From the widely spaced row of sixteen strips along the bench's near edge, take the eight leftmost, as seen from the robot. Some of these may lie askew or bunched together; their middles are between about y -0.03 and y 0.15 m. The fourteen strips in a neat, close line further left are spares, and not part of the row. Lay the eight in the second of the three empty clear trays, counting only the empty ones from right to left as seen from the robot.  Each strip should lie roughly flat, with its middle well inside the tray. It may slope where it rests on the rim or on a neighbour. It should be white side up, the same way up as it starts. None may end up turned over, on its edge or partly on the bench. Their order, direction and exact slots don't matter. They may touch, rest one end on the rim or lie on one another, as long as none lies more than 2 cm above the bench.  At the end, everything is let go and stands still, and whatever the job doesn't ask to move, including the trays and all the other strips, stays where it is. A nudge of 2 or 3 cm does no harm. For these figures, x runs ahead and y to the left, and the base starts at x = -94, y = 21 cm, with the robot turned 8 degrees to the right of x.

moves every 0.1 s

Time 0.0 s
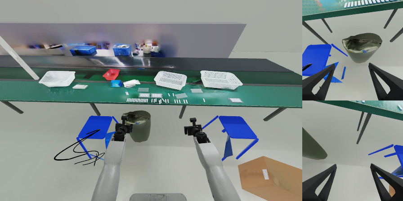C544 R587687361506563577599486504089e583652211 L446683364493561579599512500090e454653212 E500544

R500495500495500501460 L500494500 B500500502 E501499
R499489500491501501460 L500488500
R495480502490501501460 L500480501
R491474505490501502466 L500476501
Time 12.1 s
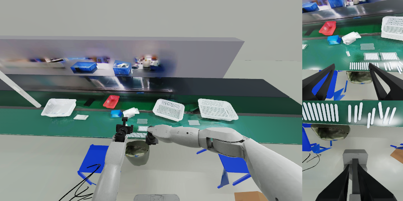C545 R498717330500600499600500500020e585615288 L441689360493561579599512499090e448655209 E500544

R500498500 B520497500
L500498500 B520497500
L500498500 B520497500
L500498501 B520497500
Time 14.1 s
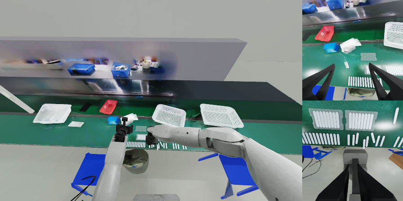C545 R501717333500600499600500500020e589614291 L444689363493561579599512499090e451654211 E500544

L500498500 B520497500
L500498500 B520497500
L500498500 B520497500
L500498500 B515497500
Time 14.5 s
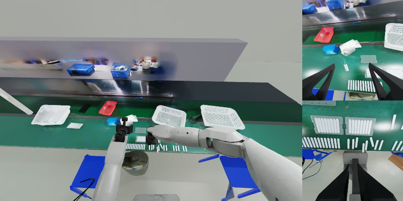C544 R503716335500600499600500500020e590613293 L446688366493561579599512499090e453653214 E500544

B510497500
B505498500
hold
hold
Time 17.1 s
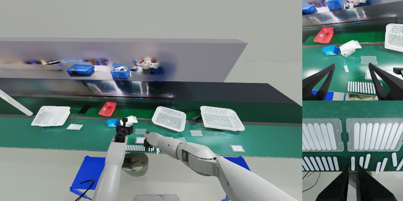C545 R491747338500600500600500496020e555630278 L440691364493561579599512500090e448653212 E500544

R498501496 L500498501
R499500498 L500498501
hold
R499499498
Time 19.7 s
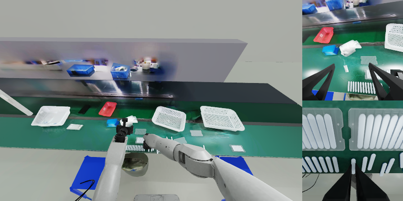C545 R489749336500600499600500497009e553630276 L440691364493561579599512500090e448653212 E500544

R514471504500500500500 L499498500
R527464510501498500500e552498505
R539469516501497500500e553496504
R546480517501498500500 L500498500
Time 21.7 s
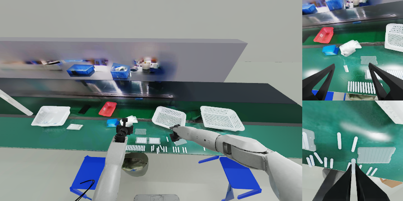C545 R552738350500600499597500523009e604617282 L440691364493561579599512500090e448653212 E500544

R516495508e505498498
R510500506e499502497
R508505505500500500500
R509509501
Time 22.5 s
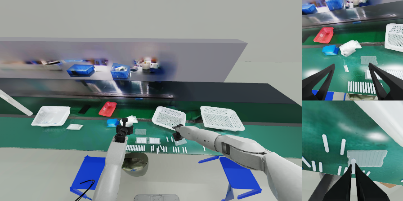C545 R560742353501600499597499523009e602618281 L440691364493561579599512500090e448653212 E500544

R497506501
R498505500
R498502500
R498499501e499502496
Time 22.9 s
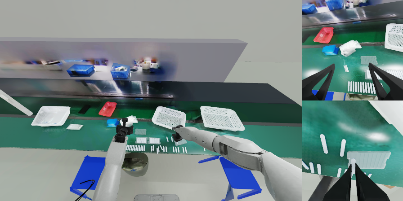C545 R560744353501600499597499523009e600619281 L440691364493561579599512500090e448653212 E500544

R499498502 L500498501
R498499499
R499498499
R498498500
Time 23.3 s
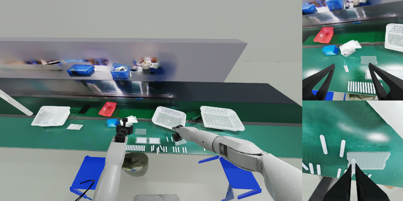C545 R560744353501600500597499523009e600620281 L440691364493561579599512500090e448653212 E500544

R499497501
R499497501
R499497501
R500498500
R500498501
R500498501
hold
R499498500
R501502499
R503506497
R502508497
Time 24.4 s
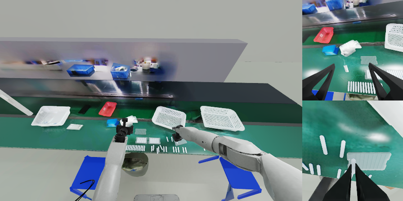C545 R560745353500600500597500523009e599621281 L440691364493561579599512500090e448653212 E500544

R502509497
R501507497
R500504499
R500501499500499501505
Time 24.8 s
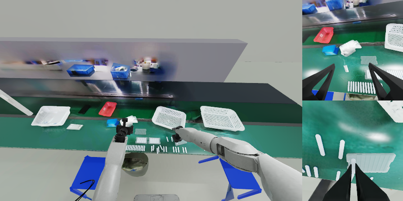C545 R560747353500600499597500523010e597622280 L440691364493561579599512500090e448653212 E500544

R501501500501499500505
R502500500
R502499500
R502490499
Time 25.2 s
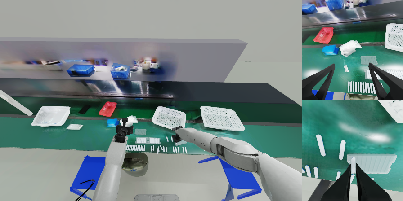C545 R560748353500600500597500524013e598621280 L440691364493561579599512500090e448653212 E500544

R502482499
R488478496500499501500
R481478495500498500500
R476482493500497500500
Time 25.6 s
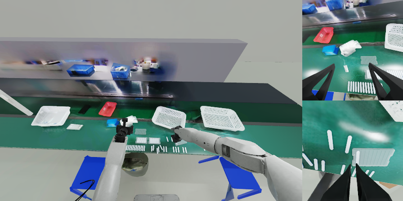C545 R556742350501600499597499526013e602620279 L440691364493561579599512500090e448653212 E500544

R468487492500496501510
R465492490500495501510
R462494489500494501506
R473495493500496501500
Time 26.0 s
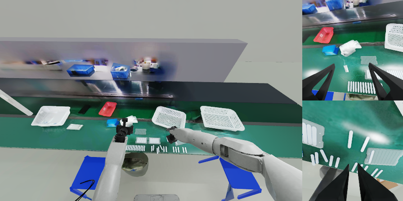C545 R543738347500600500595500532021e600621280 L440691364493561579599512500090e448653212 E500544

R472497491500496500500
R471499489500496499500
R464499486499495500500
R472500488499496501500
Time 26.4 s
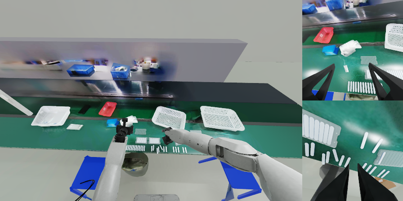C545 R535738345501600500593499536021e596622280 L440691364493561579599512500090e448653212 E500544

R470500488500496501500
R474501489500496500500
R476502489500497500500
R483502492
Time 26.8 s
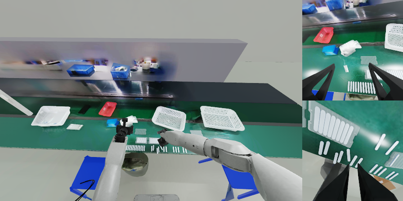C545 R523739340500600500591500541021e591624281 L440691364493561579599512500090e448653212 E500544

R488507495
R494511497500499500500
R496512498
R495510496
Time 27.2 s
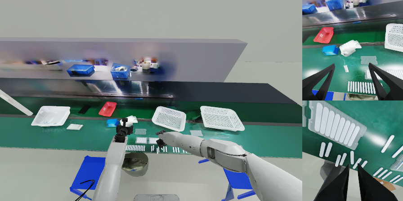C545 R521743339500600500591500541021e587625280 L440691364493561579599512500090e448653212 E500544

R495507497
R497507498
R500507499
R501508499
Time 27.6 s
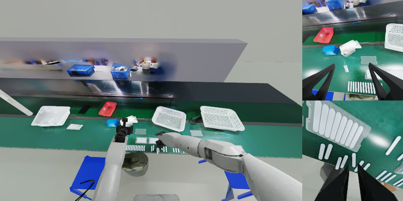C545 R520745339500600500591500542021e584626280 L440691364493561579599512500090e448653212 E500544

R500507499
R499504498
R499501498
hold
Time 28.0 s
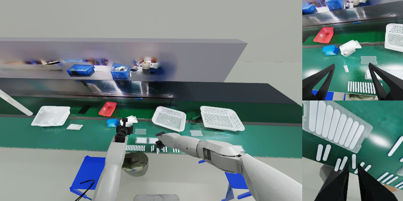C545 R520747339500600500591500542021e582627280 L440691364493561579599512500090e448653212 E500544

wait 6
R500498501
R500498501
R499498500
R499498500
R500501501
R501504502500499499500
R501505502
R499504501
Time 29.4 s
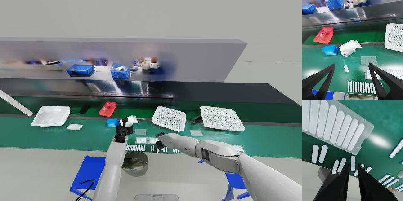C545 R521749339501600500591499542021e581627280 L440691364493561579599512500090e448653212 E500544

R498503500
R500504500e495504494
R500503499500500500491e496504494
R501503496499501500491
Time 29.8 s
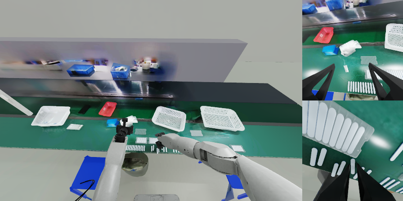C545 R520751340501600501590499543015e578628279 L440691364493561579599512500090e448653212 E500544

R500500497499500501490
R501499499
R502498499
R501498499
R501490499
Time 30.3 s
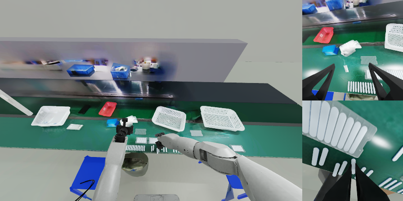C545 R520751340500600500590500543009e578629279 L440691364493561579599512500090e448653212 E500544

R501482499
R512472504500502500500
R524466510500503500500
R537471514500504499500
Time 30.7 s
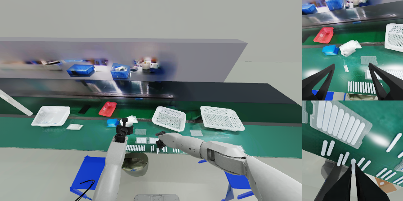C545 R522742338499600498591502541009e588627278 L440691364493561579599512500090e448653212 E500544

R544478519501505499500
R541483517501505499500
R538489513501505499500
R537493513501505500500
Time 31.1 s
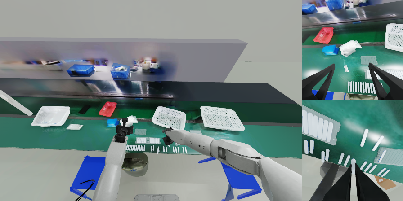C545 R536738343501600499593500536009e598623278 L440691364493561579599512500090e448653212 E500544

R534495514500505500500e517485505
R535494515500505500500e516485506
R539492520502505499500
R538492520502506500500
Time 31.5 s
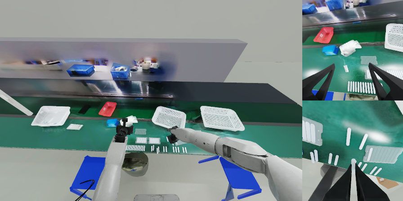C545 R547738346500600498595501530009e603620279 L440691364493561579599512500090e448653212 E500544

R537496515501505499500
R533498512500504499500
R526498511
R515496509
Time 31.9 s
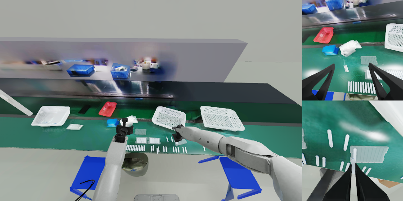C545 R559738350500600499597500525009e607618279 L440691364493561579599512500090e448653212 E500544

R509500507
R508505505
R510507505501501500500
R505504505
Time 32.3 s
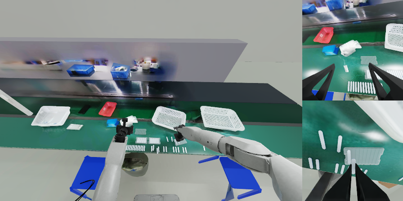C545 R564741352500600499597500524009e606618279 L440691364493561579599512500090e448653212 E500544

R500503503
R499504502
R498505501
R499506500
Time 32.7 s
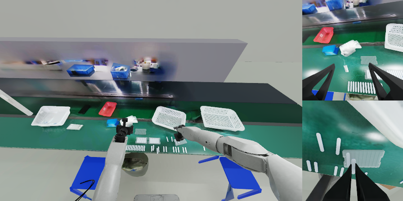C545 R564743353500600500597500524009e604619280 L440691364493561579599512500090e448653212 E500544

R499505499
R499502500
hold
R499498501
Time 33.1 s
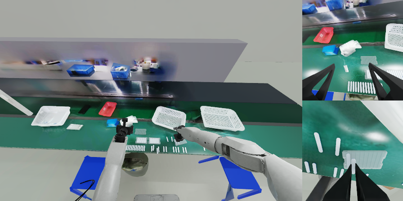C545 R564744353500600500597500524009e602620280 L440691364493561579599512500090e448653212 E500544

R500498501
R500498501
R500498500
R500498501
R500498501
R500498500
R500498500
R499498500
R500498500
R500498500
R501501501
R502504502
R501506502
R499507500
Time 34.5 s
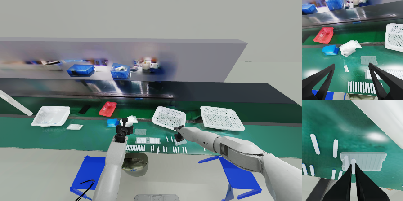C545 R564746354500600500597500524009e600620280 L440691364493561579599512500090e448653212 E500544

R498505499
R498504498
R499502498499500499506
R500501499499500499506
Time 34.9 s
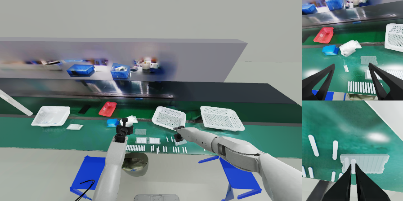C545 R564748354500600500597500524012e598621280 L440691364493561579599512500090e448653212 E500544

hold
R499499498e500502496
R500490498e510498495
R499483496
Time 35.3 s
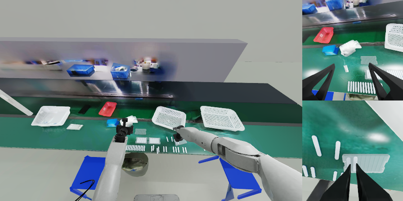C545 R562746353500600499597500524014e599622280 L440691364493561579599512500090e448653212 E500544

R489479492500503500500
R483478491501506500500
R477484487500504501500
R472492482499504501508
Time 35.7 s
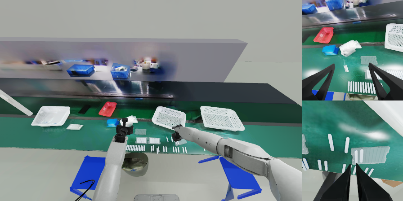C545 R557739351501600500598499518014e604621277 L440691364493561579599512500090e448653212 E500544

R468496481499507501508e498502497
R465496481500508501505e495503498
R463495484500506500500
R460494488501507501500
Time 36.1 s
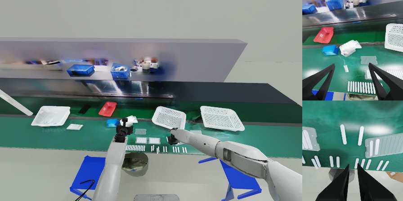C545 R545739343502600499600498506020e602624275 L440691364493561579599512500090e448653212 E500544

R460497485500507501500
R462501481500506501500
R467503481500505501500
R473503484499504501500e489504499
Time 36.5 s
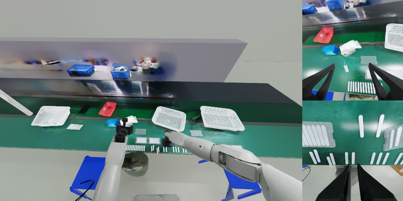C545 R531740336500600499600500497020e597628273 L440691364493561579599512500090e448653212 E500544

R485500493e493499503
R492502501
R494504505502501500500
R496507504
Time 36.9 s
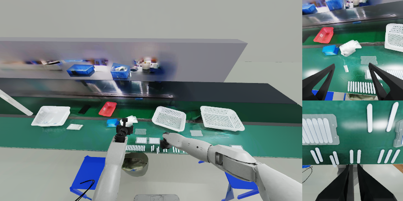C545 R528742335500600499600500495020e594629273 L440691364493561579599512500090e448653212 E500544

R494506501
R495506500
R497506499
R500507499
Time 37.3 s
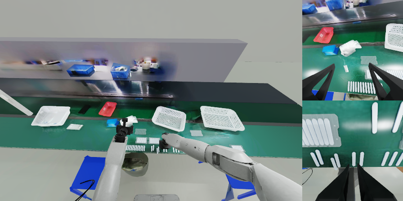C545 R526745335500600499600500495020e591630273 L440691364493561579599512500090e448653212 E500544

R501507500
R500506500
R499502500
R498500499
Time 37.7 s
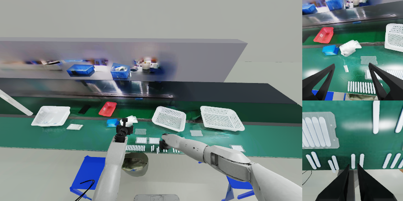C545 R527747335500600500600500495020e590630273 L440691364493561579599512500090e448653212 E500544

R499498500
hold
hold
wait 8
R500501501
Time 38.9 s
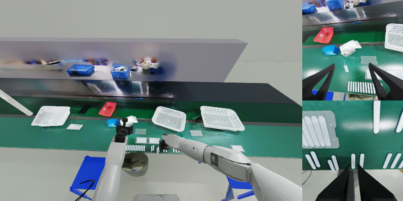C545 R527748335500600500600500495020e590630273 L440691364493561579599512500090e448653212 E500544

R500504501
R500505501
R499505499
R498505498
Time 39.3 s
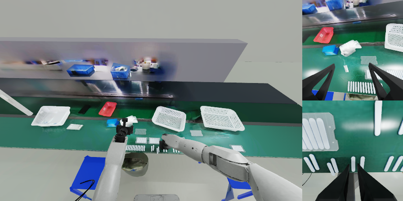C545 R527749336500600500600500495020e588631273 L440691364493561579599512500090e448653212 E500544

R499505498
R499503498499500499492
R499501499500500499492
R499499500500500500491
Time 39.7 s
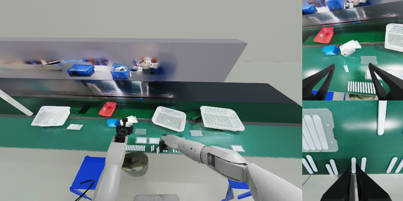C545 R527751335500600500600500495011e586631273 L440691364493561579599512500090e448653212 E500544

R499498500
R501498499
R501498500
R501490500
R500482500
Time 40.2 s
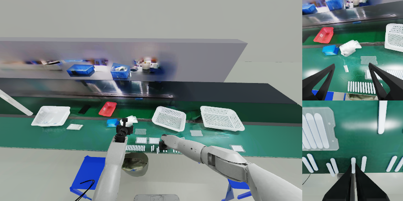C545 R526750335501600499600499496009e587631273 L440691364493561579599512500090e448653212 E500544

R508472505500498500500
R521466512501496500500
R534470519501495500500
R542476524501495499500
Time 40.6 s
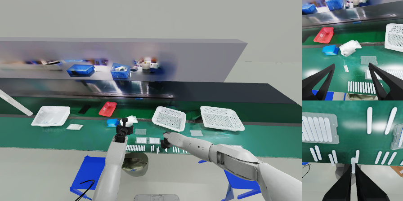C545 R532740336500600498600500502009e597627274 L440691364493561579599512500090e448653212 E500544

R538482522501495499500
R535488519501494500500
R533493517501493500500e516482510
R532495516500494499500e513484509
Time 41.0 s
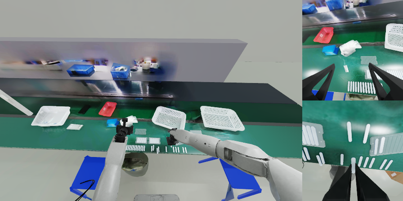C545 R545738342500600498599501512009e604621277 L440691364493561579599512500090e448653212 E500544

R535493520501494499500
R538493523501495500500
R538494520501495499500
R536497518501496498500
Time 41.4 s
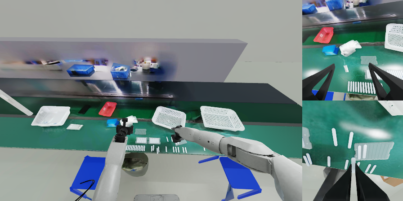C545 R557738348500600499598501520009e608617279 L440691364493561579599512500090e448653212 E500544

R528497515501497499500
R523497513500498499500
R513496509
R507501507501499500500
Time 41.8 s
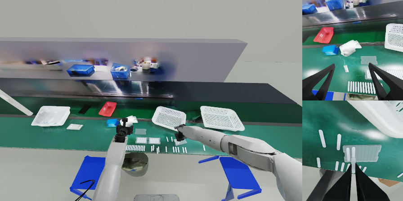C545 R565738351500600499597500522009e608616280 L440691364493561579599512500090e448653212 E500544

R506505506e494504498
R506507505e492506497
R502506501
R499507498
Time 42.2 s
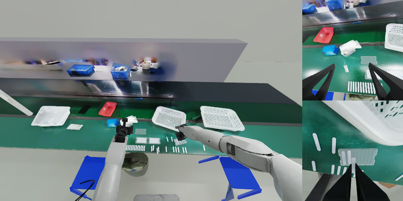C545 R567741354501600500597499523009e607617280 L440691364493561579599512500090e448653212 E500544

R498507498
R499506500
R498506500
R499505500
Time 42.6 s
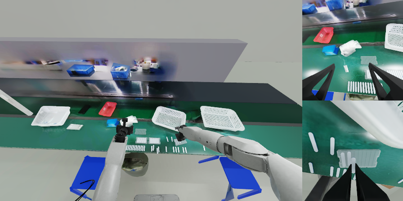C545 R567743354501600500597499523009e604618280 L440691364493561579599512500090e448653212 E500544

R498502500
R498499500
R499498500
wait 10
R501502500
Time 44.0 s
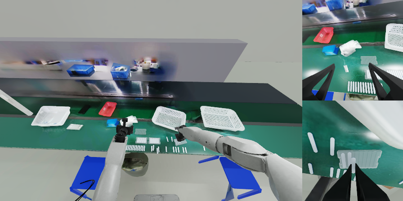C545 R567744353500600500597500523009e603619280 L440691364493561579599512500090e448653212 E500544

R502505501500499500500
R501506500
R499506499
R497504500
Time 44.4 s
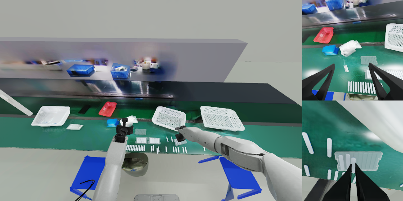C545 R568747354501600500597500523009e601620280 L440691364493561579599512500090e448653212 E500544

R498504500
R499502499499500500505e495504496
R499500499500500500505e497504495
R498500497
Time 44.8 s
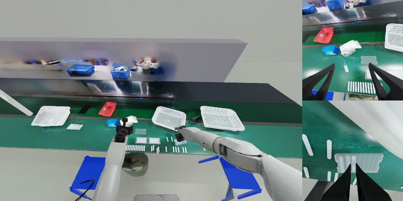C545 R567748354500600500597500523013e600621279 L440691364493561579599512500090e448653212 E500544

R501501497
R499491499
R500482500
R489477495500503501500
